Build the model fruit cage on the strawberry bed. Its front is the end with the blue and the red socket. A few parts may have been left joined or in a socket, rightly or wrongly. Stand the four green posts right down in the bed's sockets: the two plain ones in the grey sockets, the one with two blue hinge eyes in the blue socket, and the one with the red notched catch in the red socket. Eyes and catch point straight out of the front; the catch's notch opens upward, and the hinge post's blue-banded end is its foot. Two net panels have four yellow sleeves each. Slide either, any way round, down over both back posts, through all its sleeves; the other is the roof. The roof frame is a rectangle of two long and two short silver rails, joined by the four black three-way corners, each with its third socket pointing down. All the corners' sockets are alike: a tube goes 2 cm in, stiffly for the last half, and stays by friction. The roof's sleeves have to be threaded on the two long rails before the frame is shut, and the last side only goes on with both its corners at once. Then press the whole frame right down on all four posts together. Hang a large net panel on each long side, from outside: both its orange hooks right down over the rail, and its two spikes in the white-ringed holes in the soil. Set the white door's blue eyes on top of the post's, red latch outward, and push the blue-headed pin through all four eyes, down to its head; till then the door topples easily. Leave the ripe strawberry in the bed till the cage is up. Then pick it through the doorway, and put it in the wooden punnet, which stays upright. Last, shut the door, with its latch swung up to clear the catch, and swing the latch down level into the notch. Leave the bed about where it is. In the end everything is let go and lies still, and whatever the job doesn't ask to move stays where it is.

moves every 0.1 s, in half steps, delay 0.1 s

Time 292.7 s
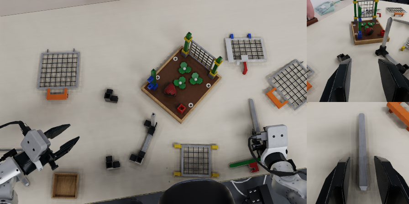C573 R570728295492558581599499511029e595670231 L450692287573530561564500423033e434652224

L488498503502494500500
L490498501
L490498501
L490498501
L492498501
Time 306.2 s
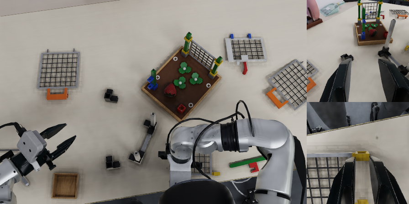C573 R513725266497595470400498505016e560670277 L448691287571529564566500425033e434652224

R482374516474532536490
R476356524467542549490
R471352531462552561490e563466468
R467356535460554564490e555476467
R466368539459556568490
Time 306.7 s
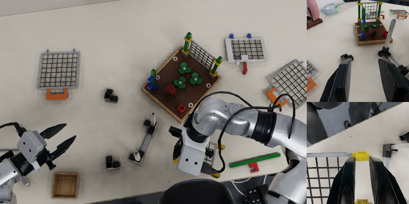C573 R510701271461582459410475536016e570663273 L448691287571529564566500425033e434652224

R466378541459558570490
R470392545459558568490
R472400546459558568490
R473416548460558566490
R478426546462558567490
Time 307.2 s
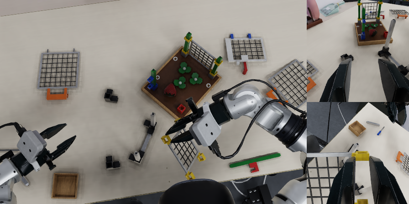C573 R504680281413539470455459579016e580664266 L448691287571529564566500425033e434652224

R478440540466552561490
R484450537470548557490
R486462537473544554490
R488472537473544552490
R489488535473544550490
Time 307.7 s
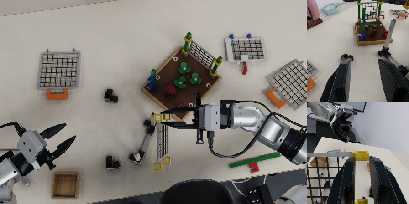C573 R499672291401491508510477597016e583674262 L448691287571529564566500425033e434652224

R491502535473544550490
R493518527480536540490e476580494
R496524522487528531490e475576490
R502510518496518516490
R505494511503510508490
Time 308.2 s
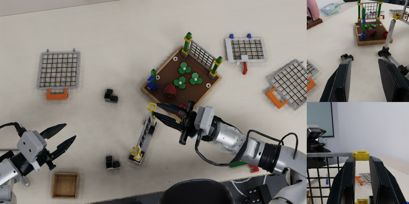C573 R497677296411471535536501593016e579687261 L448691287571529564566500425033e434652224

R506490505506504503490
R504492500
R502494500
R502492498
R502494498
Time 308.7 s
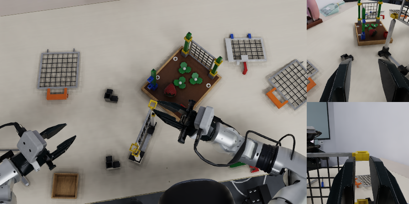C573 R497677297412468537539500592016e579688260 L448691287571529564566500425033e434652224

hold
hold
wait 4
R500504502496500500490
R500510504494502499490
R500516504494502499490
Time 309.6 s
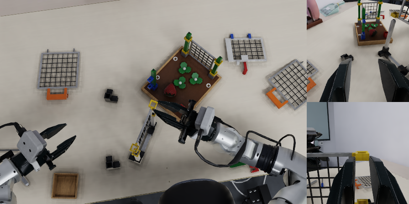C573 R498677297413468537539500592016e579689260 L448691287571529564566500425033e434652224

R500522504
R498526502
R498526502
R498530500
R498534500
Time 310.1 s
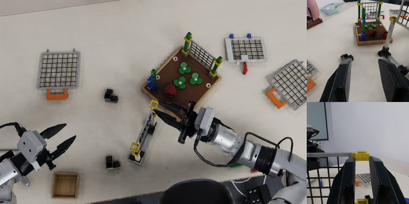C573 R498680298413468539540502592016e578691259 L448691287571529564566500425033e434652224

R498542500
R498546498
R498550500
R498550498
R496550500
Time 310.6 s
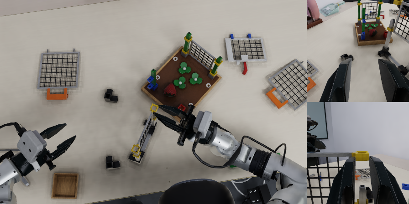C573 R498689298414468539540502591016e576695257 L448691287571529564566500425033e434652224

R496550498
R496552498
R498550498
R498536498
R498530498
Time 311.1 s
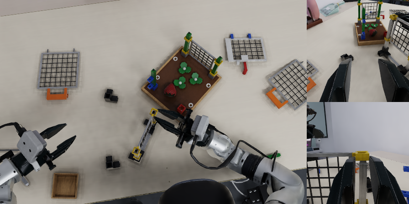C573 R498698298414468539541502591016e572700256 L448691287571529564566500425033e434652224

R496528496
R496530496
R496530496
R496520496
R494520495
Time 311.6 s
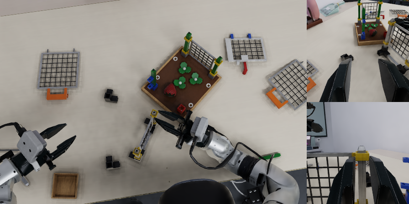C573 R498702298414468539541501591016e570702255 L448691287571529564566500425033e434652224

R495522493
R495524493
R497518494
R495510493
R495508493
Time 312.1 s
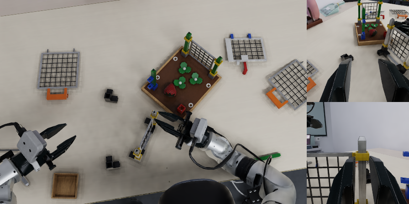C573 R498705298414468539541501591016e569704254 L448691287571529564566500425033e434652224

R495508493
R495508493
R496506496
R496504498
hold
hold
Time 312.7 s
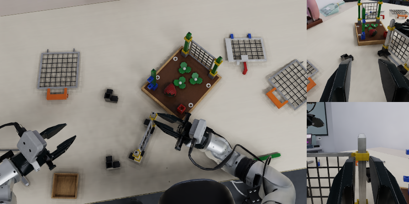C573 R498706298413469539540502592016e569704254 L448691287571529564566500425033e434652224

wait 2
R500500500500500500518
R500500500500500500518
R502500500500500500514
R504500500
R521506494
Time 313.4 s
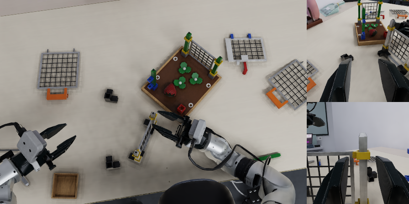C573 R497706297413469538540502592032e569704254 L448691287571529564566500425033e434652224

R537510487
R556516479501498490500
R567520474500494480500
R584532460495482447500
R593530449493472425500
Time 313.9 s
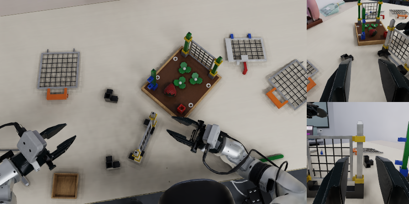C573 R509710294409479536537497593033e577698250 L448691287571529564566500425033e434652224

R600536441491468409500
R594534437489466409500
R600540437489466407500
R606544438491466405500
R612548440491466403500
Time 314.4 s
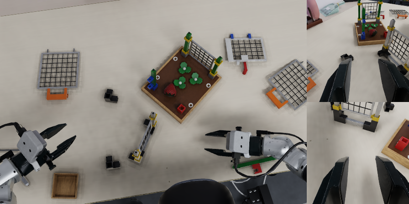C573 R533718282412546513507486599033e592670246 L448691287571529564566500425033e434652224

R618548443491468401500
R605540454494474415500
R590528466497478429500
R554516485500488460500
R528506499502496480500
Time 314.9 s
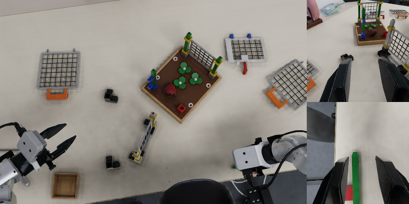C573 R553726271454589493480497598033e592658241 L448691287571529564566500425033e434652224

R514500505503500492500
R509498507
R509498507
R507498507
R505498507
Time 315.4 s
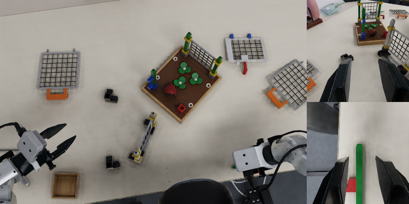C573 R555726271459591493478498598033e592657241 L448691287571529564566500425033e434652224

R504498504
R504500502
hold
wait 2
R503514494500500500490
R505528490502500502490
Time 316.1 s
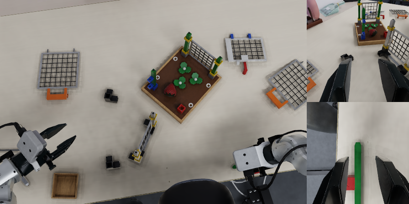C573 R555726271460591493478497597031e592658241 L448691287571529564566500425033e434652224

R501532490502500502494
R493530493
R490524495
R492520495
R496512496
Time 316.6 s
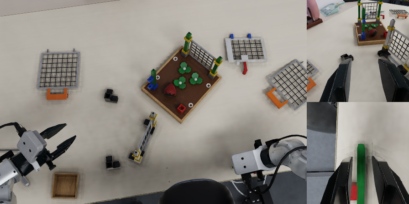C573 R555732270459591495478496597023e593660242 L448691287571529564566500425033e434652224

R498508496
R498506496
R498504496
R498504496
R498504496
R498502496
hold
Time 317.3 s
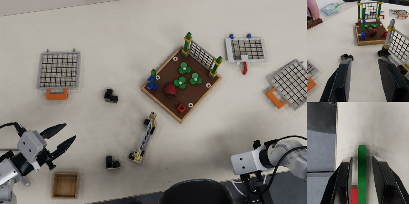C573 R555732270459591494478496597023e593661243 L448691287571529564566500425033e434652224

hold
hold
R500500500500500500477
R500500500500500500477
R500500500500500500491
R500500500500500500492
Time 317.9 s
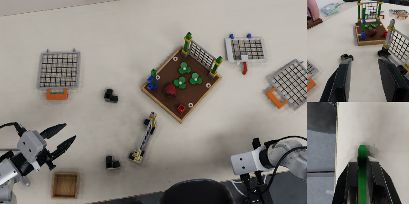C573 R555733270459591494478496597010e593660242 L448691287571529564566500425033e434652224

R500500500500500500492
hold
R500478500
R498456502
R462434516506500519492
R427424531513498537492
R393418546519500558492
R374412556523502571492
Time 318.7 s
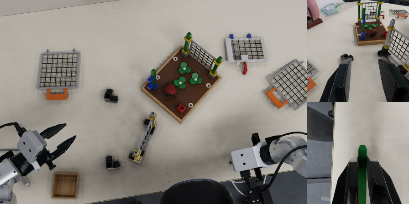C573 R548723273449586498479490597009e592658242 L448691287571529564566500425033e434652224

R367404564524510581492
R371398570526516585492
R385390573524524591492
R398386577521530592492
R428392580515538594492
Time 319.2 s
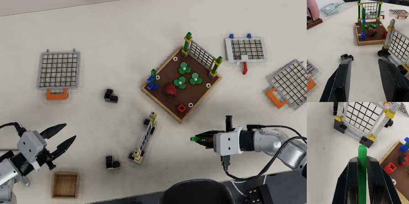C573 R521704286410540517503467594009e591667248 L448691287571529564566500425033e434652224

R448398579511542593492
R480416582505546591492
R502430583504550589492
R525464575498548580492e450608493
R536490564499546570492e439604484
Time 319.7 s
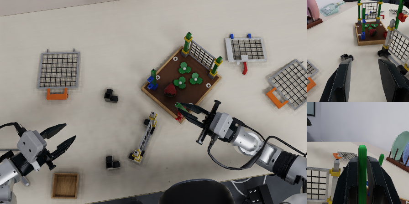C573 R512690302416478549553486584009e585686253 L448691287571529564566500425033e434652224

R532494541504530541492
R520484520508514517492
R509486507506504503492
R502484500
R500484498
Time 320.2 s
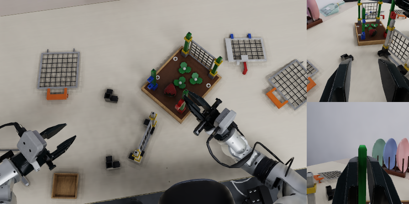C573 R516691309432461563568501574009e578698251 L448691287571529564566500425033e434652224

R500484498
R500486498
R498490498
R498494498
R498496500
hold
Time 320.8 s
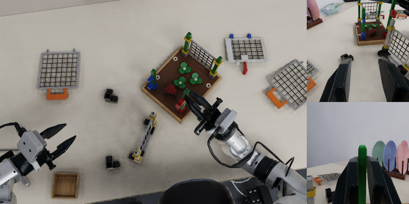C573 R516690309433459562568501573009e578698251 L448691287571529564566500425033e434652224

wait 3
R500502500
R500506498502502498492
R500512498
R500518500
R502518502
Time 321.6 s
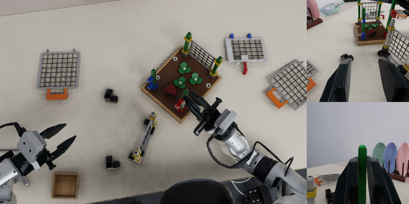C573 R516690309433458562568499573009e578699251 L448691287571529564566500425033e434652224

R502520500
R500524498
R500522498
R500522500
R500526500
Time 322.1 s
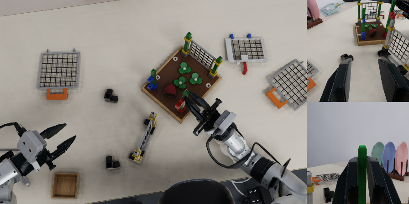C573 R516692309434457561568498573009e576700251 L448691287571529564566500425033e434652224

R500528502494500497492
R500534502492500495492
R500536504492502495492
R500536504492502495492
R502532502494502495492
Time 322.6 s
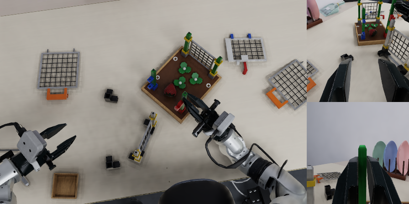C573 R515695309433457561568498574009e575702251 L448691287571529564566500425033e434652224

R502528500
R502526502
R504526502
R504528500
R504528502
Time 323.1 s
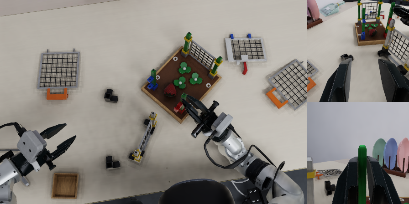C573 R515697308433457560567497574009e573703251 L448691287571529564566500425033e434652224

R502532502492502497492
R502536504492502497492
R502538504490502495492
R501536506490502495492
R502532504489500493492
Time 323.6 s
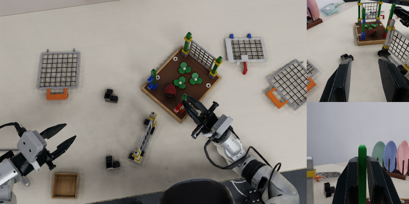C573 R516698308434454559568497573009e571704251 L448691287571529564566500425033e434652224

R502530504489502493492
R502528504489502493492
R502528504491500493492
R502520500494500495492
R502516502494502497492
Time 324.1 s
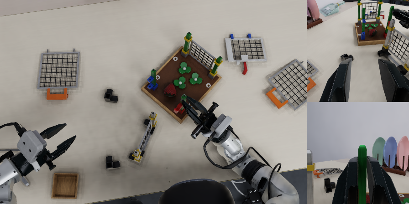C573 R516701309433457560567498574009e571705250 L448691287571529564566500425033e434652224

R500510500
R500510500
R500510500
R500510500
R500510500
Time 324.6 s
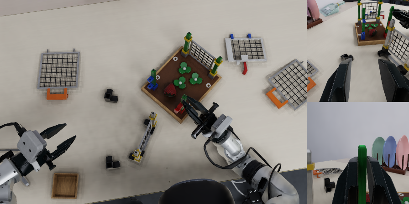C573 R516701309434457561568499573009e571705250 L448691287571529564566500425033e434653225

R500510500496500498521 L475508488501520530494
R500510500496500498521 L450514473502540560494
R500504496500498500515 L429528465504554583500
R500484496508498505500 L423538461506556589500
R513494485506498505500 L421548460505556591500
R524504476 L419552460505558591500
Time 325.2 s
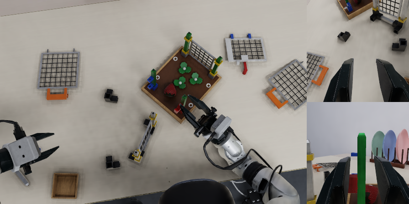C573 R516704308432461563568499573029e572705249 L437696281568561541532527409028e433656227

R521498466506492499500 L419558460505558591500
R512494459509484495500 L417562460505558591500
R477476448513466485500 L420568458503558591500
R447446443522450484500 L422574456502560589500
R422444438522440480500 L420580452498560588500
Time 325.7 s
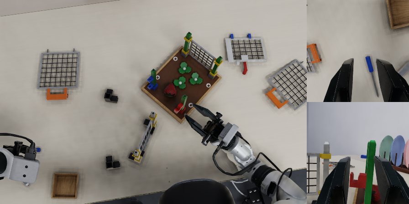C573 R517701301423460550558490581029e576702249 L421709274528593525470533411028e433659230

R408454435518436478500 L418582456497562590500
R401470440508436475500 L430572475503556579500
R398480448503438470500 L450560495508548561500
R397484466494448459500 L472536501507528535500
R394484476493458449500 L484514500504512518500
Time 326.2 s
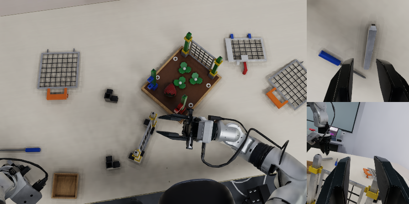C573 R494691288403478499505472596029e572691263 L407726266483596523427503432028e434654225

R392492490494476439500e448438565 L490500501501504506500
R391502502496488433500e430434562 L494500495
R395522504499498430500 L494500495
R399532504501502430500 L496500498
R416560496499506424500 L496500496
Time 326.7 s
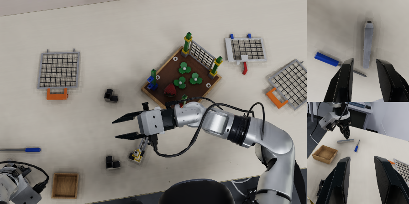C573 R471690286404522485480475595029e559678275 L407726266481595524426502433028e434654225

R431570491501508422500
R459576486503512422500
R477576484505516422500
R506576482505522422500
R522574478505524424500
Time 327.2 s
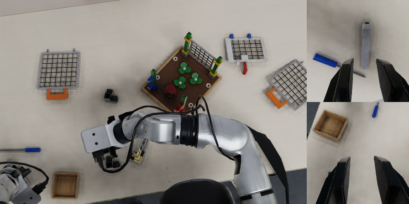C573 R458706278432573489470487594029e533665276 L406726265481595524426502433028e434654225

R544568478505528430500
R554562477502528436500
R552546481501524450500
R544530486499520464500
R524512498500514480500
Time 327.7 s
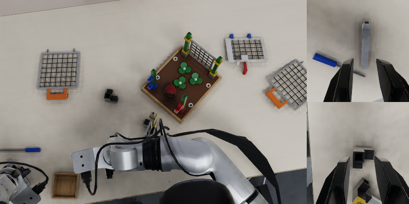C573 R467721270476597497480498598029e517662266 L406726265480595524426502433028e434654225

R510502503501508492500
R501498506
R500496504
R500496504
R498496504
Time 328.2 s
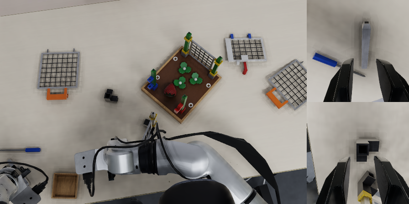C573 R469722270480598498483498598029e515663265 L406726265480595524426502433028e434654225

R498496504
R498496502
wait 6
R496516498
R492530495
R492536497
R494534503
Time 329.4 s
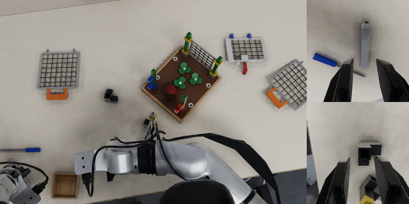C573 R467725269479598497484500599029e514664264 L406726265480595524426502433028e434654225

R497526506
R500524504
R502516502
R502510500
R502506500
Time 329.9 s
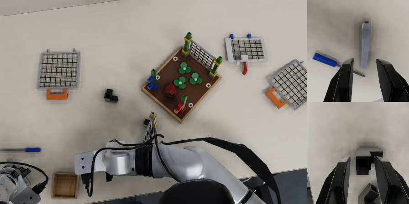C573 R467728270478598498484499599029e513667263 L406726265480595524426502433028e434654225

R502506500
R502506500
R502506500
R502506500
hold
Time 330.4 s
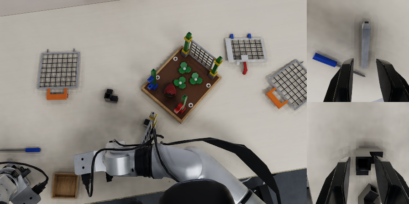C573 R467728270479598498484498599029e513667263 L406726265480595524426502433028e434654225

hold
hold
hold
R500500500498502500471 L496514504
R500500500498502500471 L491528505
R500500500500500500485 L487532505
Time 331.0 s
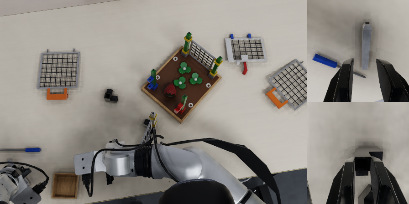C573 R467729270479598498484498599016e513667263 L406727266481595524426502433028e433655225

R500500500500500500485 L489528505
R500500500500500500485 L491522505
L493518505
L496510502
L498504500
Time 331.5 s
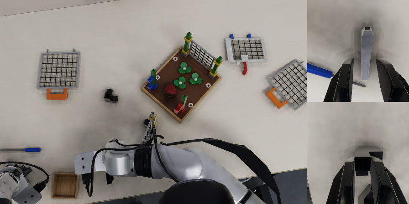C573 R467729270479598498484499599016e513667263 L405733267480595524426502433028e432660227

hold
hold
L500502500500498502472
L500502500500498502472
L502502500500500500486
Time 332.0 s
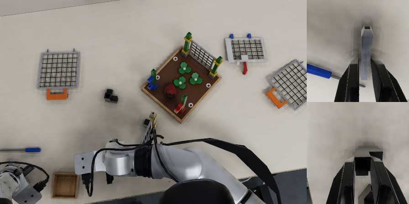C573 R467729270479598498484499599016e513667263 L404733267480595524426501433012e432660227

L502502498500500498491
L500502498498500500491
L500502498498500500491
R500478500
R500456500
